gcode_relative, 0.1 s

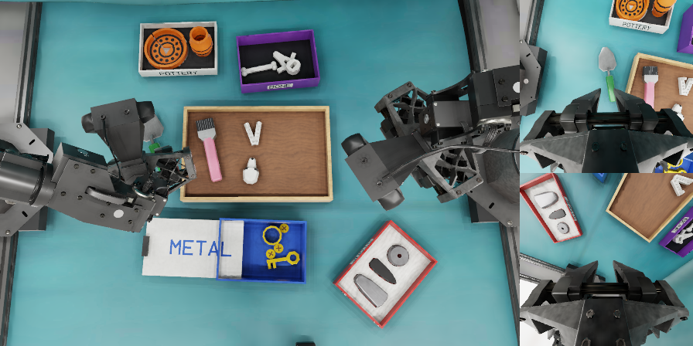R -2 -215 151, -1 0 -100, 87 49 -1, 32. L 20 183 64, 49 18 -85, 25 -97 -7, 27. Camera -128 -3 673, 20 0 -98, -2 -100 0

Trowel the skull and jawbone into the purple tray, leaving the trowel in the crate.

T1 G91 G1 X0.0 Y0.0 Z0.0 A0.0 B0.0 C0.0 S31.6
T2 G91 G1 X1.5 Y-1.0 Z-0.7 A-0.5 B-0.6 C1.2 S28.0
